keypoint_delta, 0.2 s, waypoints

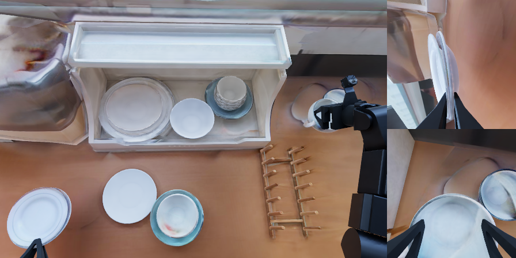R 445 644 331, -11 85 52, 98 0 21, 77. L -348 673 -35, -23 46 86, 10 89 -45, 9. Camera 782, 5 92 38, 100 -5 0

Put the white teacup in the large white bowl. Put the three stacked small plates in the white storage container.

R499497500479500498523500507 L503490504501485508503500499
